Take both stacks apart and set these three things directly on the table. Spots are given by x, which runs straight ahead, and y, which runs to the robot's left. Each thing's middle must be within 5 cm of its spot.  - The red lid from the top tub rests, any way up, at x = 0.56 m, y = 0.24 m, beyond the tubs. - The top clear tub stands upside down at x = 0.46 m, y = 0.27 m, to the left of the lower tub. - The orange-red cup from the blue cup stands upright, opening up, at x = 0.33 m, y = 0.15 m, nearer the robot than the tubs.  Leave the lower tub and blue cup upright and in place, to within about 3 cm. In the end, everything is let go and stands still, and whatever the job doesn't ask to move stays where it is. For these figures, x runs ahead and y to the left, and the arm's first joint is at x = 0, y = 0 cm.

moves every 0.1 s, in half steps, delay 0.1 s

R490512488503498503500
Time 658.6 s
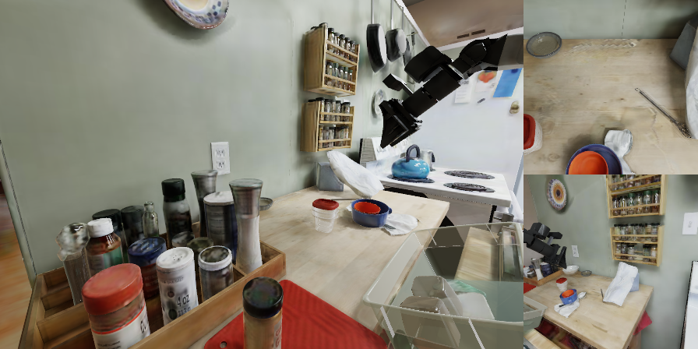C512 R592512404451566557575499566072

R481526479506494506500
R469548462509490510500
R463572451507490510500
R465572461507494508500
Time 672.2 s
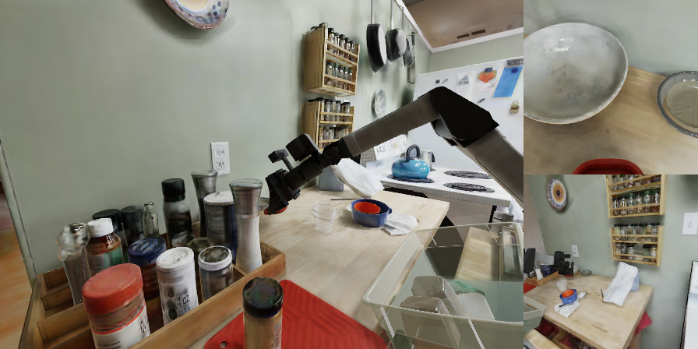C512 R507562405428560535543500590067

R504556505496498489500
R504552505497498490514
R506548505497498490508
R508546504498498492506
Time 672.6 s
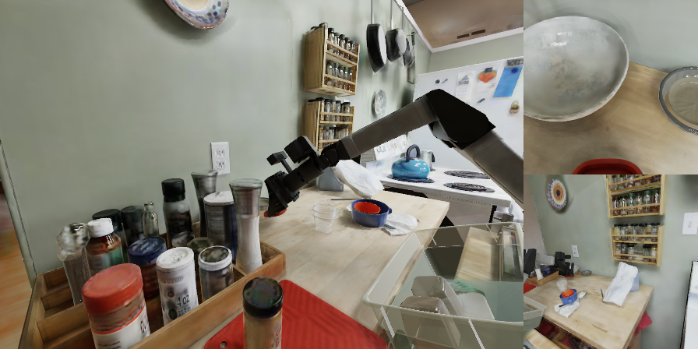C512 R507564405429561534543500590074

R506546505498498492500
R506546505498498492500
R505542503498498492500
R504528501
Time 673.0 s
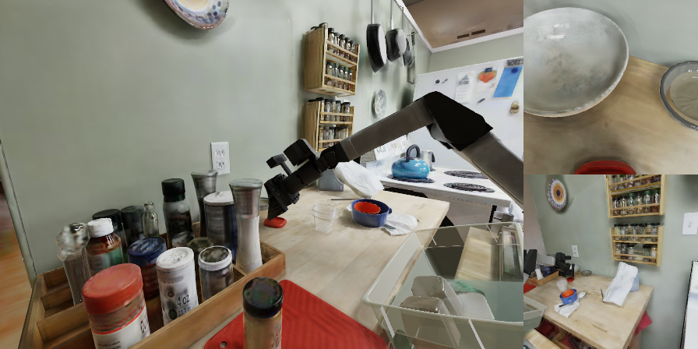C512 R508567405430563534543499590074

R500508500
hold
hold
hold
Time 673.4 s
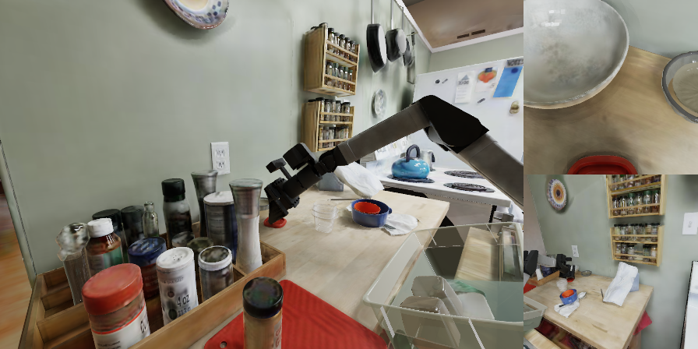C512 R508569405431564533543499591074

hold
R499484498
R499466498
R499432498501502502500
R499404498
R511374494498506501500
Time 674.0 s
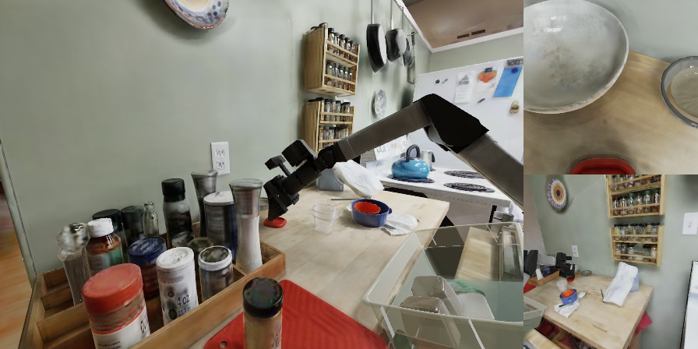C512 R508566406432565533542499591074

R522348491497510497500
R557346480491514486500
R588356468485518478500
R613390458480520469500
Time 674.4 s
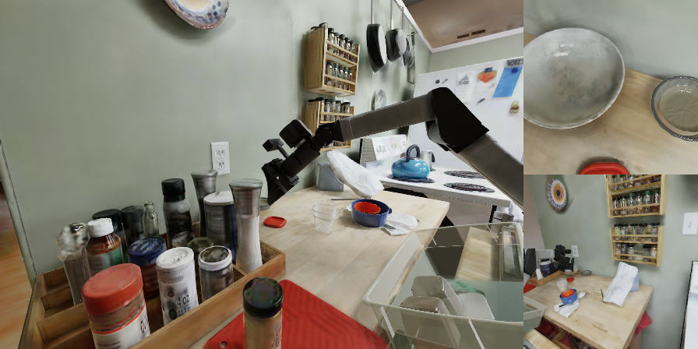C512 R509552405435569531543500590074

R623420457478522463500
R608446464482520468500
R611458465481520466500
R608462470482520468500
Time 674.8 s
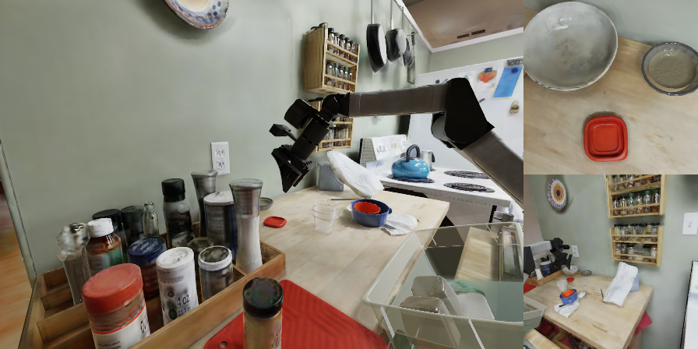C512 R521544399448581526547502588074

R597452476486520475500
R584454480490518480500
R576460480490516482500
R564454484494516487500
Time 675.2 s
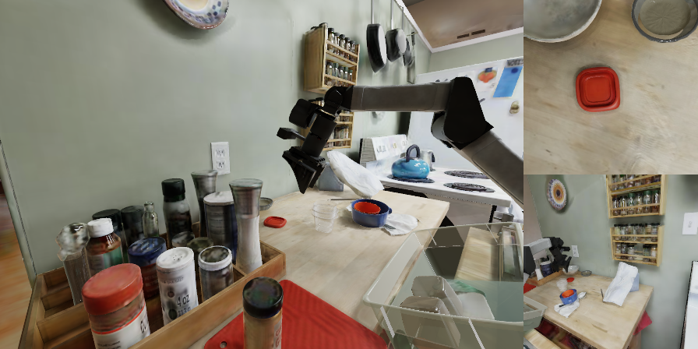C512 R533544395463591520552502585074

R549448489498514492500
R541452491499514496500
R536454495499512498500
R532460496499512498500
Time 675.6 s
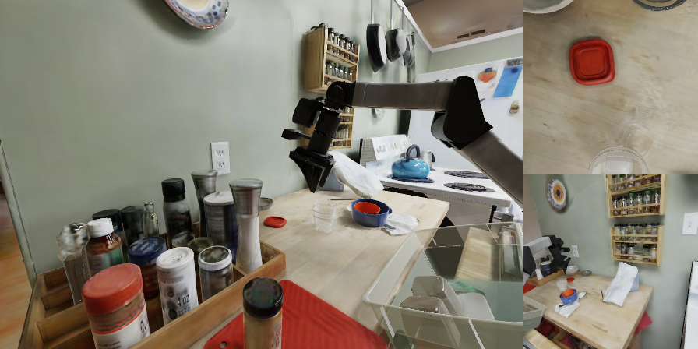C512 R539542393471594516555502584074

R532458496499512498500
R528456495500510500500
R522460495501510502500
R518466496503508501500
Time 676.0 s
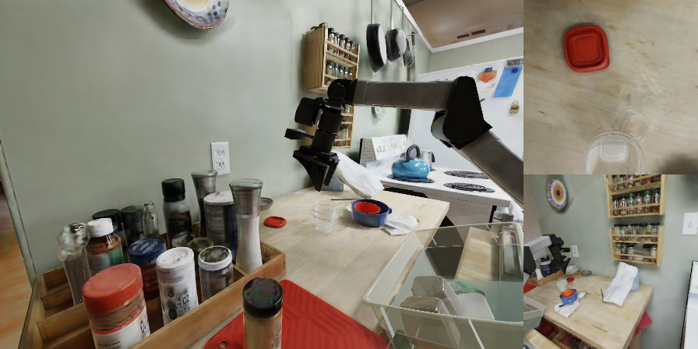C512 R542541392475596515556502583074

R512466498503508503500
R509466501504508505500
R505466503504508507500
R505470503504508507500
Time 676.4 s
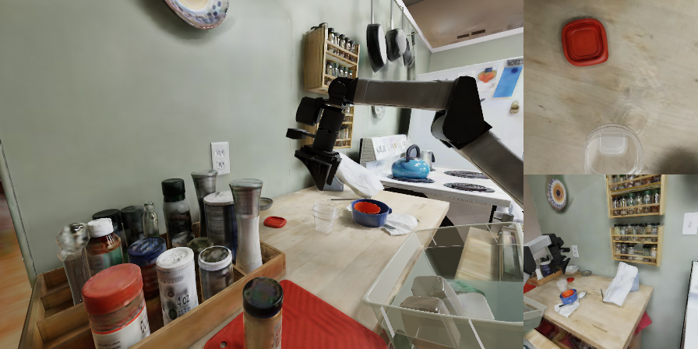C512 R544540392476596514556502583074

R505472503504508507500
R505472503506506505500
R505478503506504505500
R503490503
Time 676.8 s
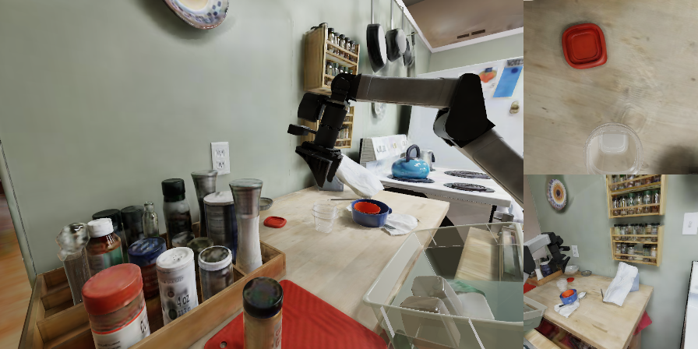C512 R544536392474595516559503581074

hold
R497510503
R497512503
R494508502
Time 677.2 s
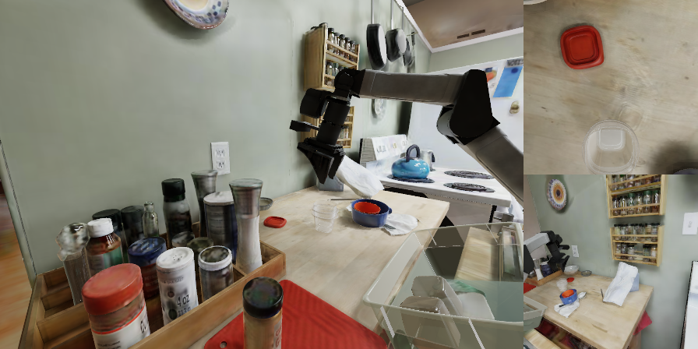C512 R545536392474595517559502580074

R492504502
R492504502
R494504502
R496504501
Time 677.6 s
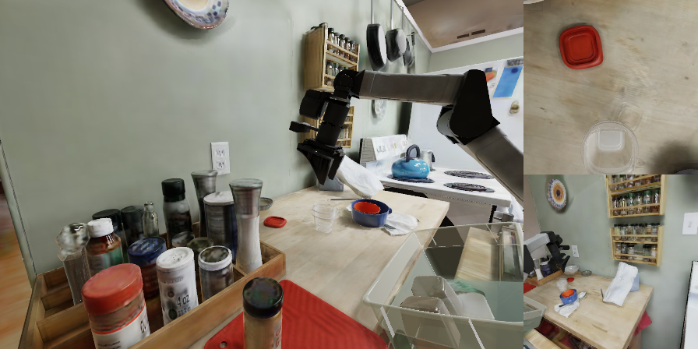C512 R545536392474595518559501580074

R497504499
R499504498
R501504497
R501504497
R501504497
R499504498
R502504499
hold
R500516500496498495500
R498528501496500493500
R499544503494500489500
R497560503491500486500
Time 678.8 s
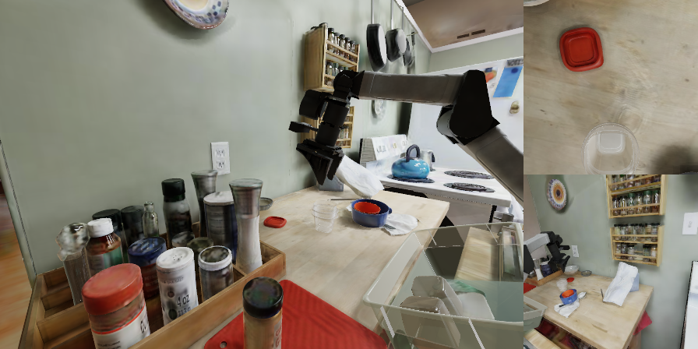C512 R544537392474595518559501580074

R497554503492500488500
R499554503492500488500
R501542502494500489500
R501536502495500491500
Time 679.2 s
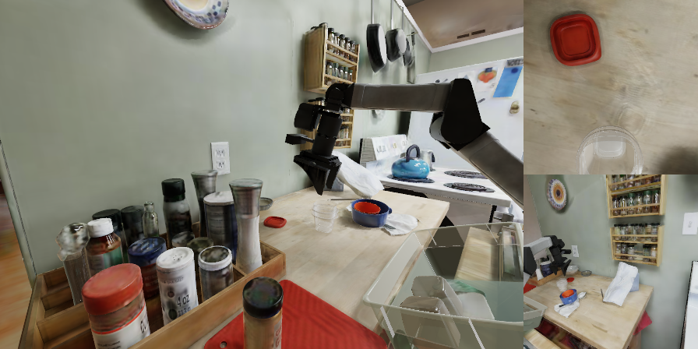C512 R544544393479597515560500580074

R501538502495500491500
R501538502495500491500
R501536502495500491500
R501532502496500493500
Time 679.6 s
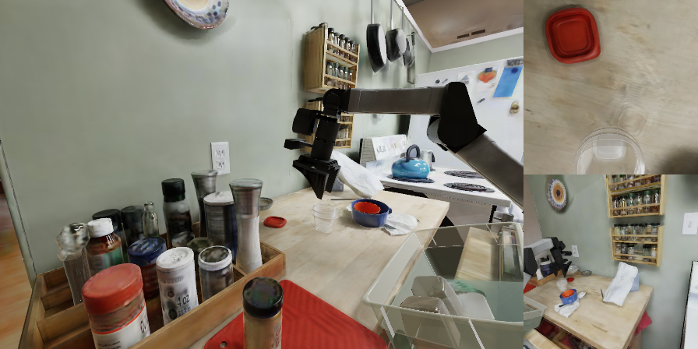C512 R544547393482597514560500580074

R501532502496500493500
R501530502496500493500
R501532502496500493500
R501534502496500493500
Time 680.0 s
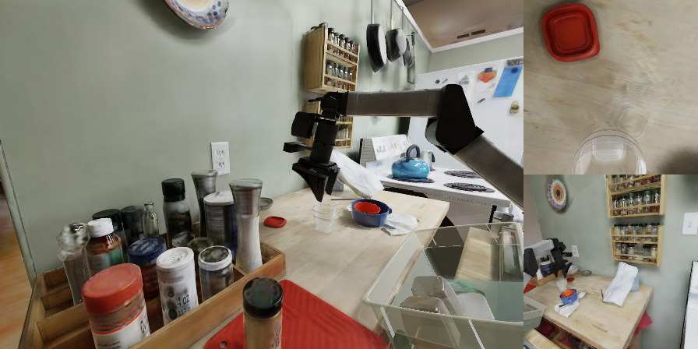C512 R544549392483598513560500580074

R501528502496500493500
R501524502496500495500
R500522500496500495500
R501518502
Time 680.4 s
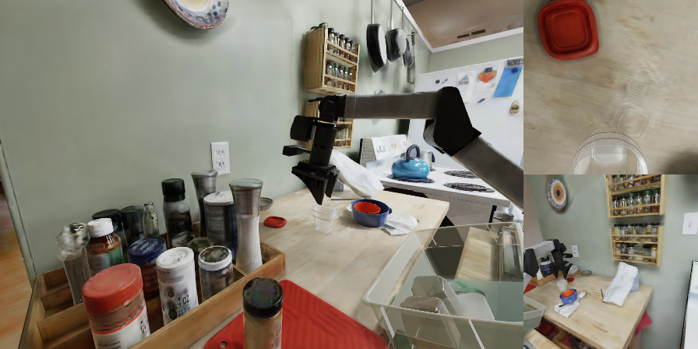C512 R544551392484598512560499580074

R501518502
R501518502
R501514502
R500506500
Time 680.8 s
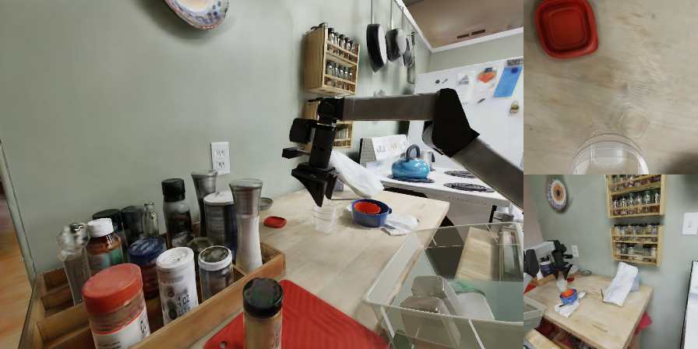C512 R544553392486598511560499580074

hold
R502492499
R502494499
R504496499
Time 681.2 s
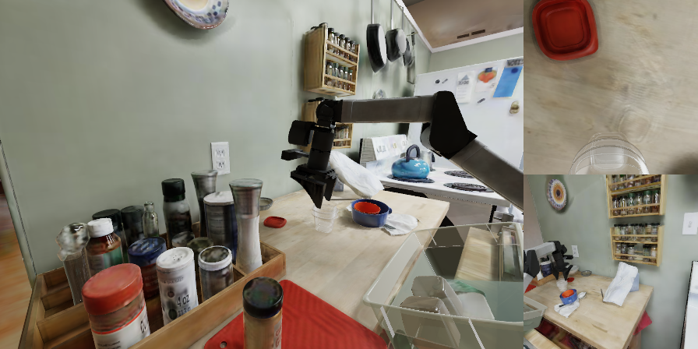C512 R544553393486598511560499580074

R504498499
hold
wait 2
R502500499500500500494
R502502499499500498494
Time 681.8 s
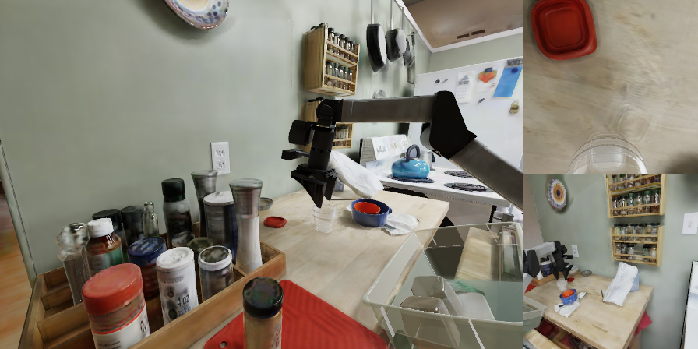C512 R544553393486598511560499580073

R502506499499500498494
R502510499
R500514500499500496500
R499520498
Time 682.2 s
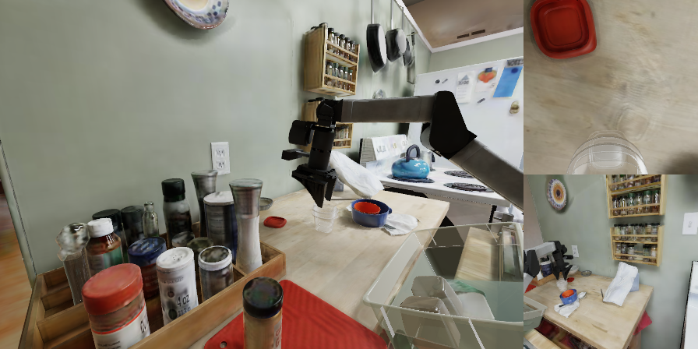C512 R544553393487598511560499580065

R499520498
R500520500
R497520499497500497494
R497520499497500497494
R497518499499500496488
R498518501499500496488
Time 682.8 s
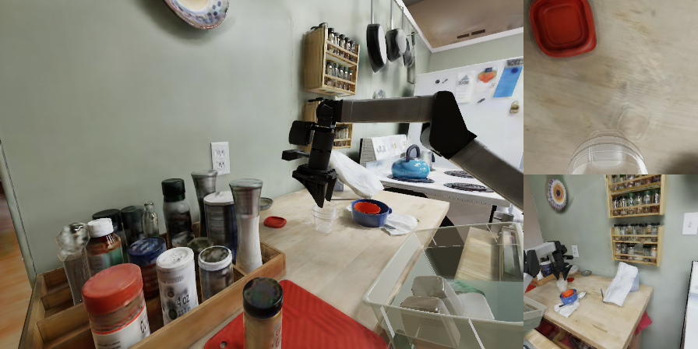C512 R544553393487599511560499580061

R498518501499500496488
R498518501499500496488
R500518500499500496494
R500518500499500498494
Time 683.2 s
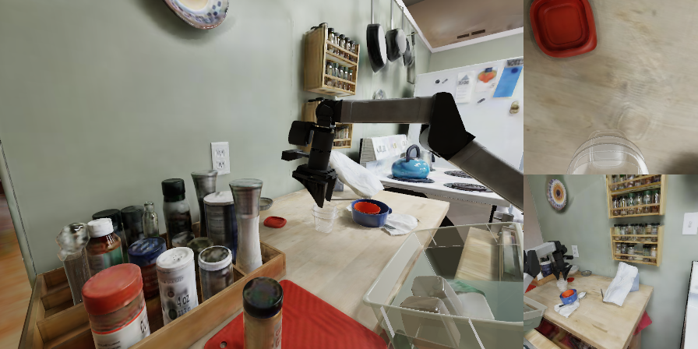C512 R544553393487599511560499580059

R499502498500500500494
R501484497501500504504
R505456496505498509500
R506428494507498515500
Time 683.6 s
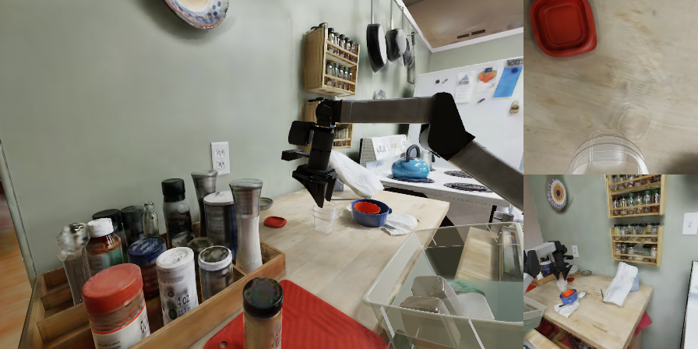C512 R544553393487599511560499580059

R510404491510498520500
R510380491512498524500
R506384494512498525500
R501396496512498524500
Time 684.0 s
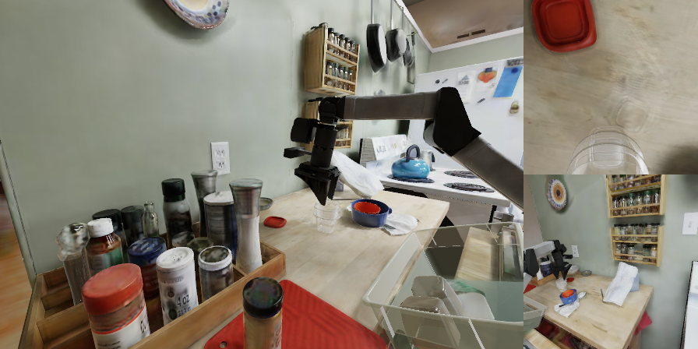C512 R546549392485598512560500580059

R501416496510498520500
R503434495509498514500
R503440495507498515500
R501440496507498515500
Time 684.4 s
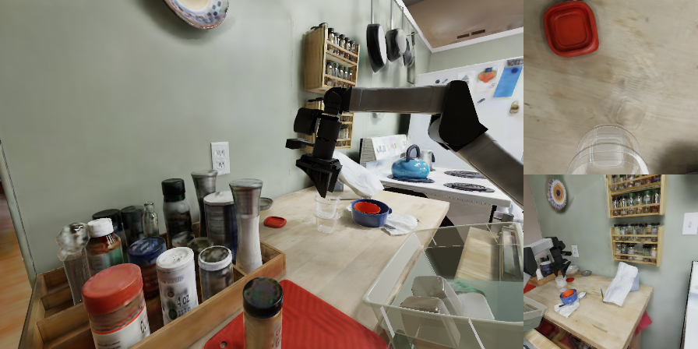C512 R546546392483598513560500580059

R501442497507498515500
R497448499508498512500
R498464501505500509500
R496486501
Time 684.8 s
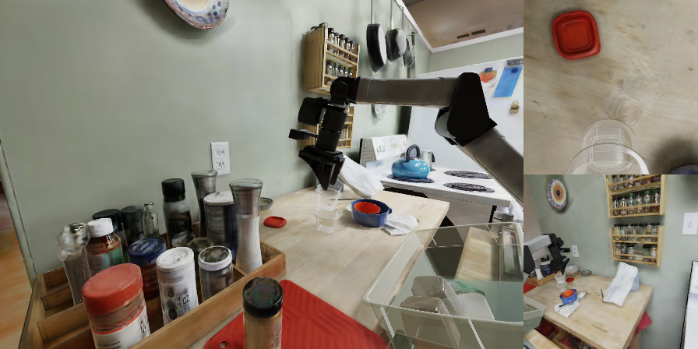C512 R546539392478596515559501580059

R497500503
R496504501
R496504501
R496504501
R496502501
R496504501
R496502501
R496502501
R497502503
R496504501
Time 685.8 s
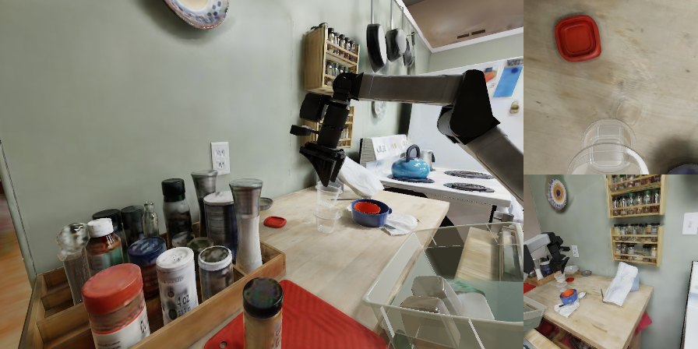C512 R546538392477596516559501580059

R496504501
R498506501
R498506501
R502510499
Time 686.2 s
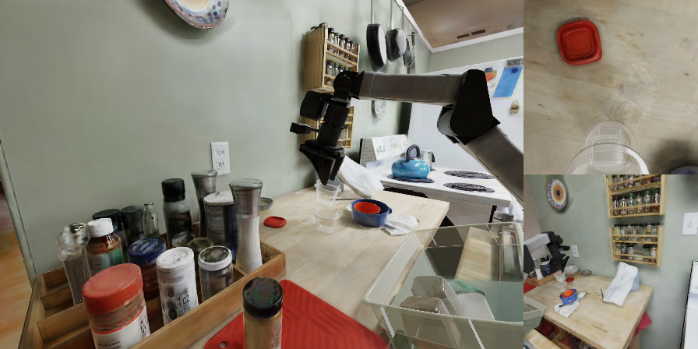C512 R546537392475595517559501580059

R502512499
R502512499
R500508481503502503500
R497504463509502510500
R497494436517506522500
R484458421532506540500
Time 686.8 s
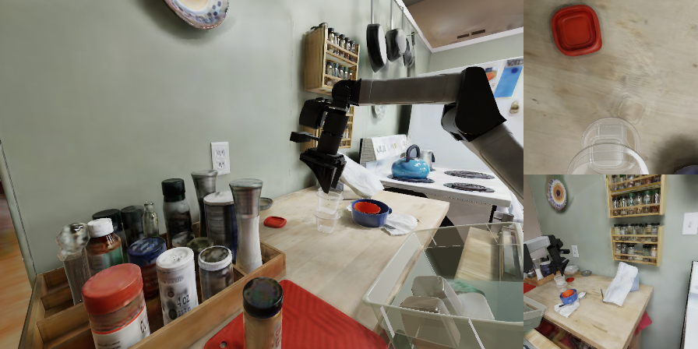C512 R548544389480597515560500580059

R470432444532508547500
R458430454536512556500
R457454457536516556500
R483478472529516539500
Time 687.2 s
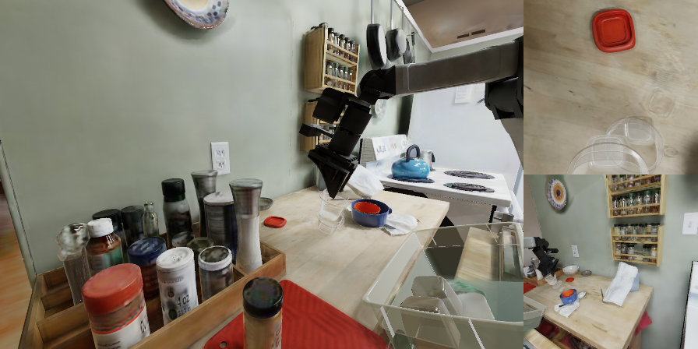C512 R546541375465590526558500581059

R481490460529514539500
R474490456534516548500
R485482471528516542500
R480482462529514545500
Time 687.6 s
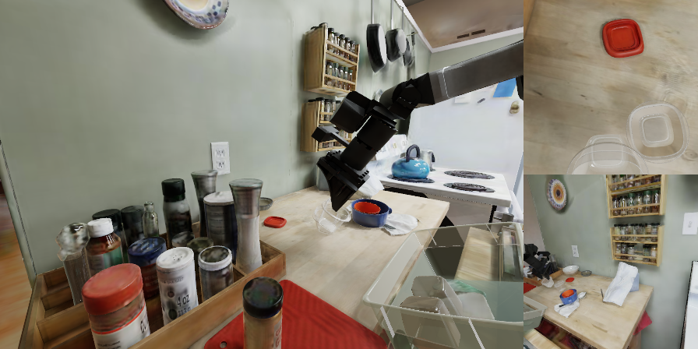C512 R546547364455580539560495580059

R472484465531516551500
R486484477526516544500
R488494468526516544500
R482494468528516550500
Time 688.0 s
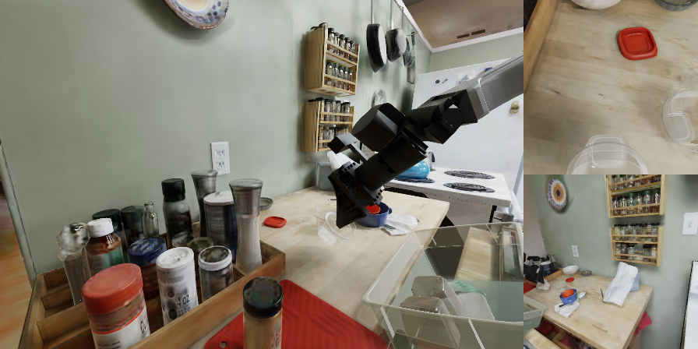C512 R544551358446569548562494578059

R486490477525516545500
R488494483521514541500
R484492497519514540500
R490504503517514534500
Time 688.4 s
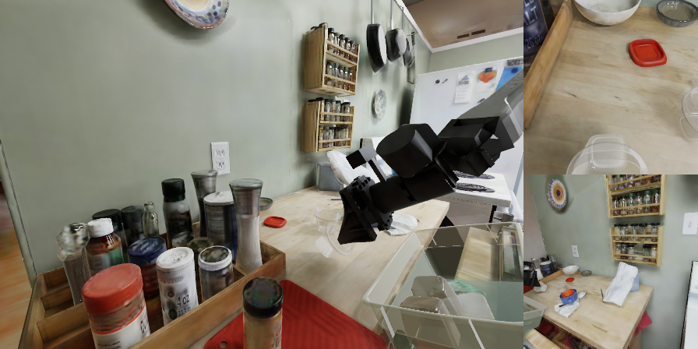C512 R542555351438555556564494577059

R498510507514514525500
R501516502510510518500
R505516503509508514500
R510516505507506510500
